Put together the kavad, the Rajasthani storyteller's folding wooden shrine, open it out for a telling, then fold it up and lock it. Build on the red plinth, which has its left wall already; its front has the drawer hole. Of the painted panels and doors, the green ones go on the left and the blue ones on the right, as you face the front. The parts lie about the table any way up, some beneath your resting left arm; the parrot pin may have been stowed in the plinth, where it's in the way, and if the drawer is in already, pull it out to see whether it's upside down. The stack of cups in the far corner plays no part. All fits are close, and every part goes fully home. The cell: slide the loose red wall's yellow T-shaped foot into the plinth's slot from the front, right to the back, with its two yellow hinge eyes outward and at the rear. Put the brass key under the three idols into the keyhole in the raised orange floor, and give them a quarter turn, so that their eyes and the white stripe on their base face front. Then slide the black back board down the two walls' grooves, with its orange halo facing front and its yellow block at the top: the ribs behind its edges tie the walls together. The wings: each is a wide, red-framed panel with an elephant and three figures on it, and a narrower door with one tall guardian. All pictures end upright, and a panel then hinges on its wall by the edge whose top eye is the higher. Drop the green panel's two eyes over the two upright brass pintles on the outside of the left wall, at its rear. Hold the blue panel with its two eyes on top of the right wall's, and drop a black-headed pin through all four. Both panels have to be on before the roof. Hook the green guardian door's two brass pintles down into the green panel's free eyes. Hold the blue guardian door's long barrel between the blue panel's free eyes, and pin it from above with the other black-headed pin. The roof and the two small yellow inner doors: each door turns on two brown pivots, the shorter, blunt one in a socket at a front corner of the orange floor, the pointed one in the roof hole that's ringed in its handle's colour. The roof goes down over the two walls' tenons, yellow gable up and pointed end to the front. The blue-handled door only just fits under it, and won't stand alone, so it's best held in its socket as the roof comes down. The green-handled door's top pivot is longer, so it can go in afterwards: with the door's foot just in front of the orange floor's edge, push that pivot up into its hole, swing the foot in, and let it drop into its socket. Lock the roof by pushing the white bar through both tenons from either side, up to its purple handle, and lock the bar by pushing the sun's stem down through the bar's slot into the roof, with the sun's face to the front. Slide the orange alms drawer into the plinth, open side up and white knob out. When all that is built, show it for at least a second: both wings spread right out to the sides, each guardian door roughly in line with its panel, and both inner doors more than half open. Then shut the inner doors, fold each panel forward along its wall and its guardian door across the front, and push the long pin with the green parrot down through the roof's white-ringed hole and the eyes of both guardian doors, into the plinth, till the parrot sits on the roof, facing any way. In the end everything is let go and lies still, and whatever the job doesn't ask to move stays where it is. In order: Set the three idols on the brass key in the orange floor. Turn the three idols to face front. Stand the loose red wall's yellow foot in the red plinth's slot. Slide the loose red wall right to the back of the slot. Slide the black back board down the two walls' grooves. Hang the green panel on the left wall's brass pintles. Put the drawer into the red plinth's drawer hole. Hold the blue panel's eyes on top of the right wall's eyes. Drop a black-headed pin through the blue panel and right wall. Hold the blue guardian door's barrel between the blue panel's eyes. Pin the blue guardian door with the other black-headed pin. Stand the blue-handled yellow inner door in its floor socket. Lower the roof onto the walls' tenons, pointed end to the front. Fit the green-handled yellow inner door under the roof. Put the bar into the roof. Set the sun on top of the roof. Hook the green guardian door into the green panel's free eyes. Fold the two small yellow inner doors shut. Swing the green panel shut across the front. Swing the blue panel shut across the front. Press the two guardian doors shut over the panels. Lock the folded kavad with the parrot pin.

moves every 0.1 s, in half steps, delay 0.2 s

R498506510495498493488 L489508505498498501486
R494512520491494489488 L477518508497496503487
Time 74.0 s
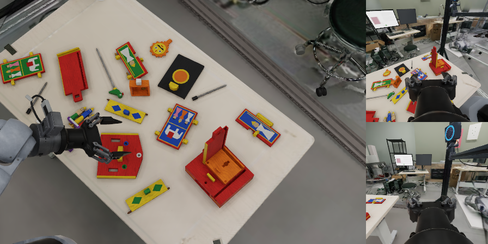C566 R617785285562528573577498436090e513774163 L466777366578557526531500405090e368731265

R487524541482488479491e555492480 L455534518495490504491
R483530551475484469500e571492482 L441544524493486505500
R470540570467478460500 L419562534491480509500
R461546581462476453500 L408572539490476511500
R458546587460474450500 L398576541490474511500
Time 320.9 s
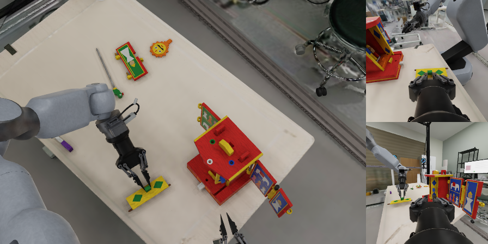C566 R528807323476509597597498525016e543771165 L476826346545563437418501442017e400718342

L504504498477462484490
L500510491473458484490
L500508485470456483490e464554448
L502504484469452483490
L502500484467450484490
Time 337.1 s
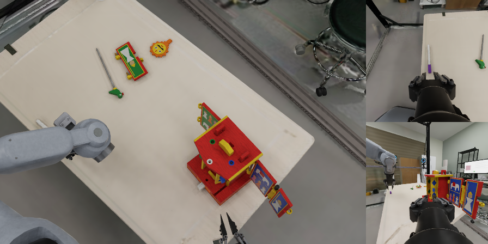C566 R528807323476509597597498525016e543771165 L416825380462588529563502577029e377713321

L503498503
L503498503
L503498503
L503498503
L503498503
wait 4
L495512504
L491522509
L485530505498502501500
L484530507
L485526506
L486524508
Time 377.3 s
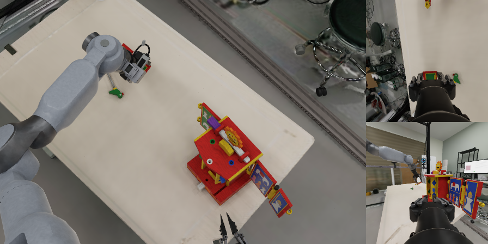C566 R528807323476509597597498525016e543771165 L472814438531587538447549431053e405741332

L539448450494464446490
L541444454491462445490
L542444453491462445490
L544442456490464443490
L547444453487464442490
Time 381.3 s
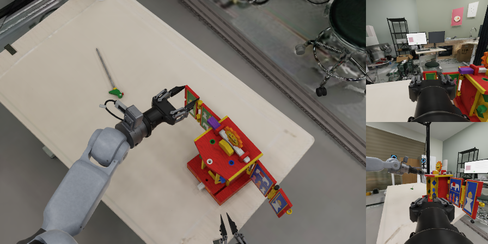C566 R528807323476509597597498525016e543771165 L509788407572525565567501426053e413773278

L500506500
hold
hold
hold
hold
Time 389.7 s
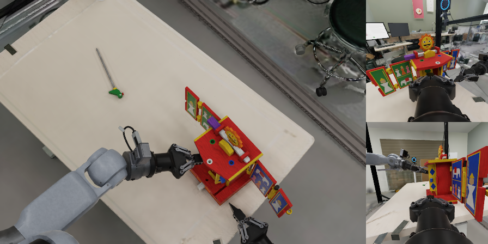C566 R533822336447507585585504552000e558769198 L524799360590537522523501403000e392761280

R479472527500540496500 L510504502
R480472529500540496500 L504504500
R480474529499532498500 L501504502
R478478529498526501500 L501504502
R486486532500514500500
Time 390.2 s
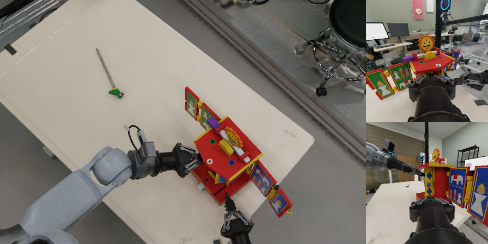C566 R529817343481510598598499519000e549774188 L526799361590537522523501403000e394762282

R482492532500504500500
R492500527
R495498522
R497500519e513496520
R498500521e517496523
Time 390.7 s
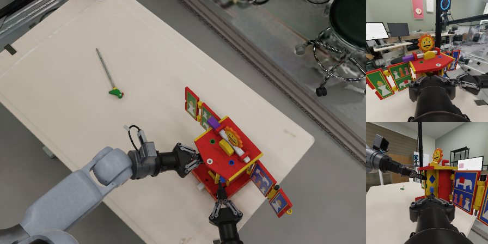C566 R526815350487510599599499513000e544776191 L526800361590538522523501403000e394762282

R498500521
R500500520
R504500520
R507498521
R510498517e519492522
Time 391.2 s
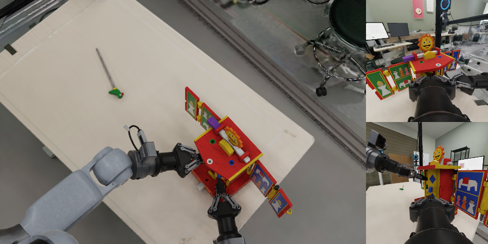C566 R526815355488510599599499513000e545775196 L526800361590538522523501403000e394762282

R512498517e522490521
R509500509
R503502503
hold
hold
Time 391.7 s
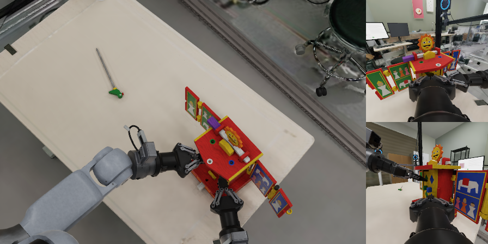C566 R528815358487510599599499513000e548775199 L526800361590538522523501403000e394762281

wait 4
R497498488 L489498494
R491498475 L475494489
R488502457 L460490485
R486504449 L454486481500502500500
R502504455505494502500 L452490495500506504500
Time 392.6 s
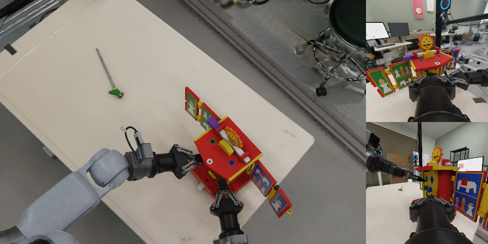C566 R527815354488510599599499512000e549774196 L522799359590538522524501403000e391759281

R513504466509490505500e524490481 L453490512500512509500
R538514461511488506500 L457490532501516513500
R547516457513484505500 L462492543501518513500
R559530450512486503500 L474486549505520511500
R564532447515486500500 L479484551508520512500
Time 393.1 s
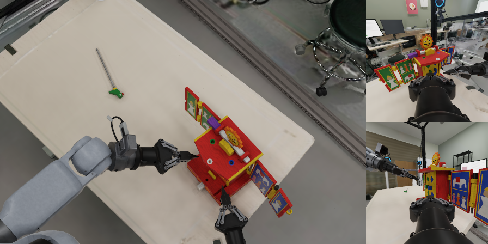C566 R530815343477500597597502523000e553772191 L511797362589545511512502401000e385752288

R564534443513488499500 L488478556509522511500
R569532443512490497500 L494474560511526510500
R563524446511492495500e490506507 L509472560515526509500
R561522449508496494500e446526506 L520472559517522510500
R554512450508500494500 L528474553519522509500
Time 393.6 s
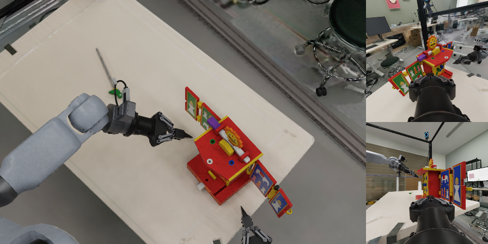C566 R545820329465487593594497535000e554772192 L509792376585552497490512401000e387744309

R558506448507506495500 L531472554521522508500
R559494454505508496500 L537476554520518511500
R551486458503508497500e483504472 L541478554520518511500
R542478462501506497500 L543488547521516513500
R543472463500506500500 L539500548520510515500
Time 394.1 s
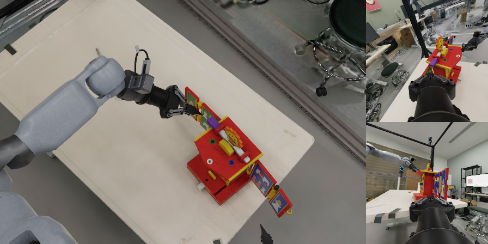C566 R557820318466484593594490533000e544775189 L517786389579561493470527408000e397738328

R539462474495506504500 L537510538514508516500
R534458483492506508500 L534516533511508515500
R521460488494504507500e485500467 L529524522508506512500
R516472491496502506500e483502481 L524528515505502511500
R507484495 L514530502503502507500
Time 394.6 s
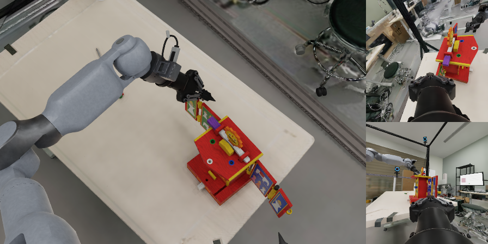C566 R567812312472487595596496528000e544774179 L526789400570572496460535415000e409738337

R501494497 L510526493
L504516494
R498502496 L502508495
R498502496
hold
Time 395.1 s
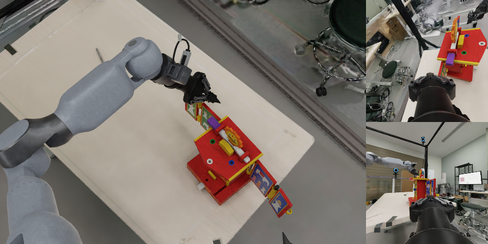C566 R567810312472487595596497528000e542775178 L528793400567574497458535416000e413739338

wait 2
R507494506499500507500 L490504491
R512488512497498517500 L481506482
R519474524492496527500 L465502476498502496500
R525466533490494533500 L456500474499504494500
R527460536489490534500 L451508469499504494500
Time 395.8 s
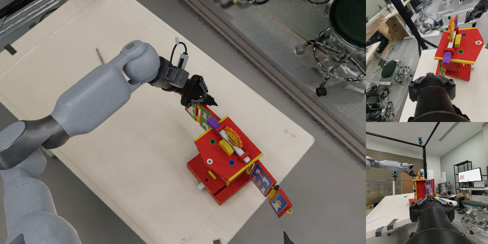C566 R569808314473487595595511528000e544774179 L525794397568573496458535416000e409738336

R528462538487486534500 L458510460499504492500
R525470537485484531500 L467512451499504492500
R523478538484484527500 L475512448499504492500
R507484541487486521500 L488510444499504492500
R495488542491486515500 L495510443499504494500
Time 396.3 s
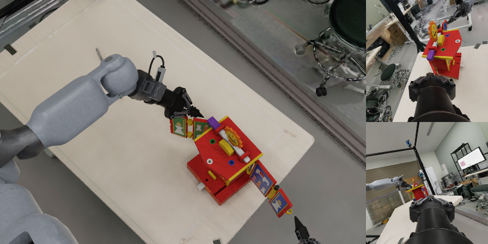C566 R575800322465491593583542536000e551773187 L516797387573568493458537417000e397736330

R478496540491488510500 L505508443499504492500
R476496539494492507500 L513510442498506490500
R471498537496498506500 L506508454499504492500
R472500535495502504500e497502503 L494504468499502494500
R472498535494510507500e488506492 L472500477499504494500
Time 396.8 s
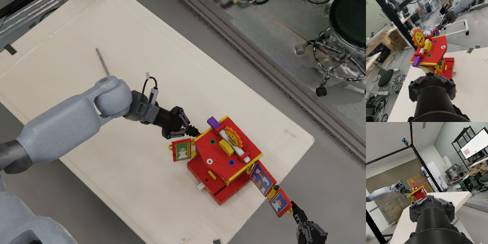C566 R571799332459493591576552539000e555771195 L516800374577563490458539418000e390736323

R475500537491514510500 L458498479498504495500
R474500536492514512500 L457500477498502496500
R478494534494512511500 L464498468500502496500
R474494511494508507500 L476498460499502494500
R468494492 L484498459498502495500
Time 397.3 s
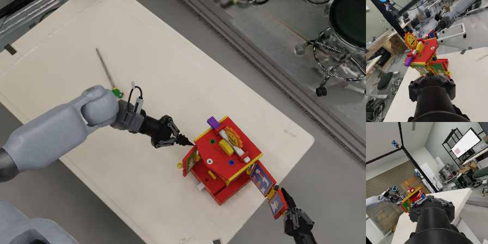C566 R566799341470497595575561526000e550774193 L508800368580559488458541419000e385735318

R459498481497500503500e491502460 L508496459498504490500
R454498479495500504500e492500458 L529494463499506487500
R444500483495500502500 L545498473499506487500
R441498491495500502500 L553496487499506487500
R442496497495500504500 L542498497498504490500
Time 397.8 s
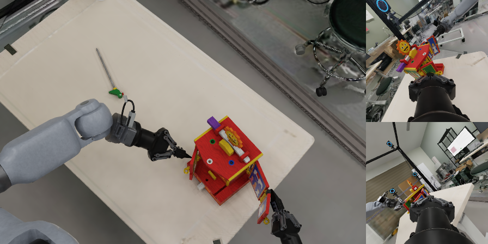C566 R557799337472500596574564521000e545775187 L511800359584552485459543420000e383737313

R444496501 L530500498499504494500
R443496510497500503500e488502492 L515500500
R445498518495500502500e493502499 L507500501
R448496525495498502500 L503498503
R449496529495500504500 L503498503
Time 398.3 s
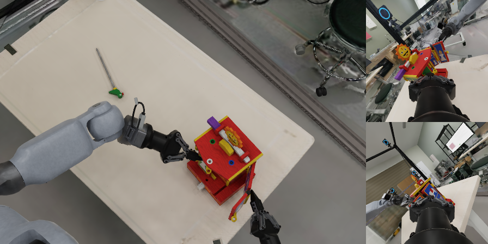C566 R543799339473504596572567518000e540776184 L517800358586548482458545421000e387742314

R459496531495500504500 L502498504
R466498528495500504500 L502496504
R478498505e512496497 L499496503
R479496483e515492476 L498496501
R476502476 L497496497
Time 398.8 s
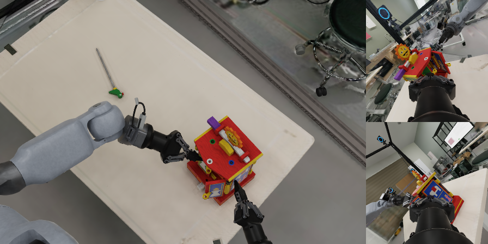C566 R534798344473506596569570515000e537777186 L517801358586548482458545421000e387742314

R469498483 L498496495
R460500489 L494498492
R456500493500502500500 L490496491
R459500507500508500500 L493498494
R464496518500514500500e481504502 L499496498
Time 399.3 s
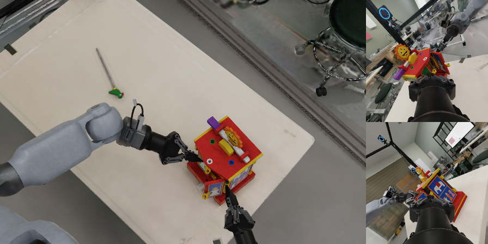C566 R527799340474507596570570514000e536777182 L516801357586548482459545421000e386741313

R478496534500514500500e490504517 L500496500
R486498543500512500500 L500496500
R498496540502510499500
R498500529502506499500
R501502517e524496515
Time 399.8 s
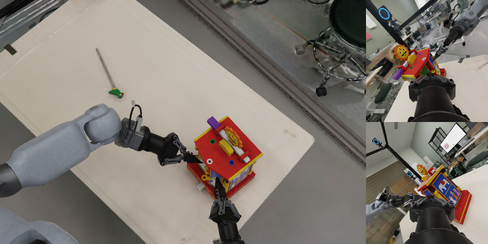C566 R523798348485507599571570506000e532778184 L516801357586548482459545421000e386741313

R500500509e536494508
R499502503
R497502503
hold
Re523494503
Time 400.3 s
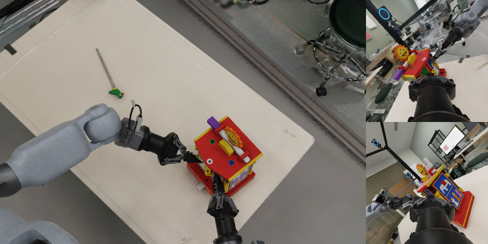C566 R522799350486507599572569505000e535778187 L516800357586548482459545421000e386741313

Re525494502
hold
hold
hold
hold
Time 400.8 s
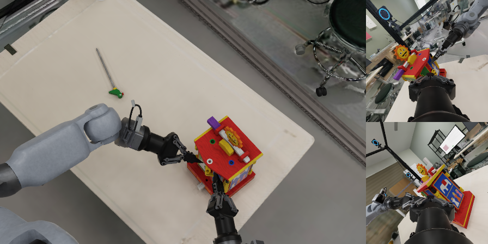C566 R522798350486507599572569505000e537778188 L516800357586547482459545421000e385740313

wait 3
L489498496
L476494491
L463496501498502505500
L458496514498504510500
L449498542499506518500
L440504557498510525500
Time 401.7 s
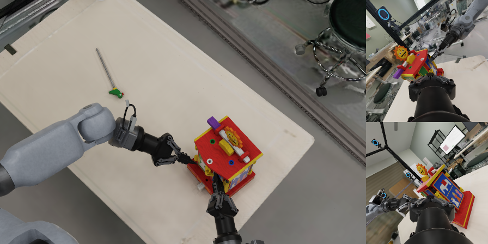C566 R522798351486507599572569505000e537778188 L511799356585549480457543421000e383737314

L434504582499512531500
L429508593498514536500
L433510600500514535500
L437510600501512532500
L439514595505512531500
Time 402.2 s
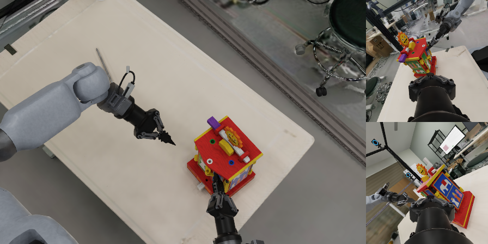C566 R522798351486507599572569505000e537778188 L493800374564570469436527428000e389726329

L443514593509510529500e561490554
L441520594512510527500e559484550
L430524599516512530500
L431526596519512529500
L438528591523512527500
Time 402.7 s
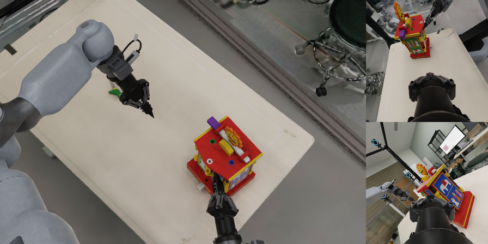C566 R522798351486507599572569505000e537778188 L478804395541586469424514437000e402725341

L432532587525512526500e527474525
L432534583528512525500e515470520
L416538581530512528529
L422538576529512526529
L435536566524510524523
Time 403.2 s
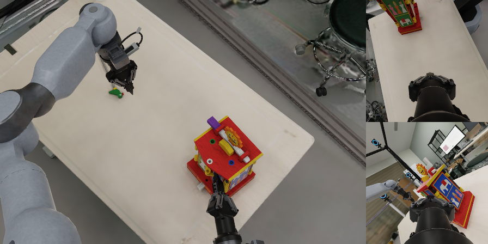C566 R522798351486507599572569505000e537778188 L458812421514599491413508451005e412722347

L446536555521510522506
L461536539515508515500e511496506
L467534525510504513500e511496506
L476530515504502509500
L492528506
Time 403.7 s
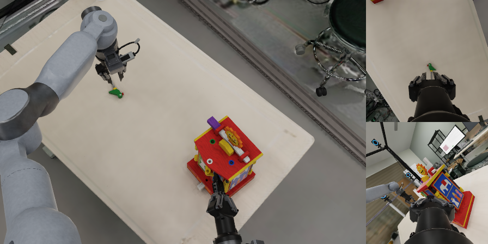C566 R522798351486507599572569505000e537778188 L445821434497600508409501459028e414722348

L498516501
L496506500
hold
hold
L496514502
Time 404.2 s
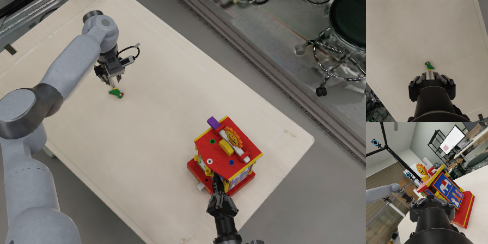C566 R522798351486507599572569505000e537778188 L445824435497600508409500459028e416723349

L497526503
L498534501
L496534502
L494530501
L496526502
L496518502
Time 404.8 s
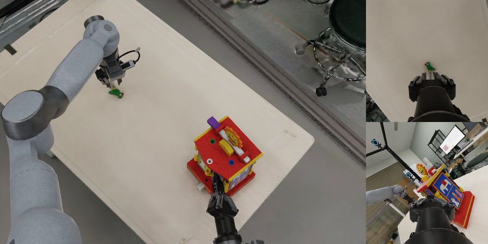C566 R522798351486507599572569505000e537778188 L444832435497600508409500459028e420726349

L498514501e507494506
L498506501e502492504
L494500501
L495498502501500502471
L496500502501502502471
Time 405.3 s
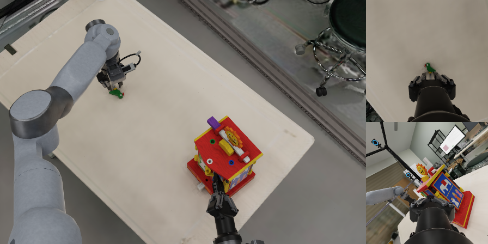C566 R522798351486507599572569505000e537778188 L444835435497600508409500459028e422726350

L500500500501502502482
L500500500500500500488
L498500501500500500488
L497500499500500500488
hold
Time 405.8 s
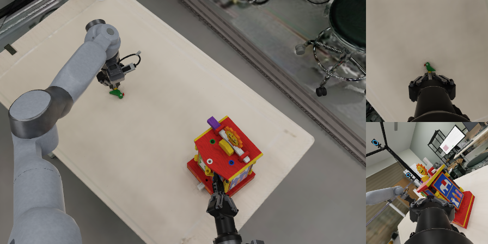C566 R522798351486507599572569505000e537778188 L444834435496600508409500460012e422726349

hold
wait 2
L500486500
L500472500
L507462506502496499490
L517462503504492498490
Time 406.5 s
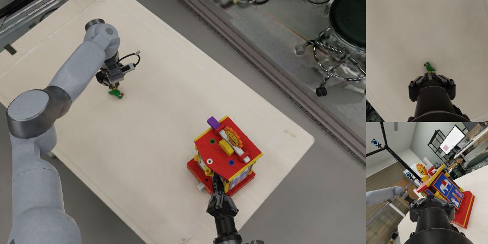C566 R522798351486507599572569505000e537778188 L444832435496600508409500459012e420725349

L540458506508482494490
L555452511511474491490
L577442512513466485490
L589434513513460481490
L597428512510458474490
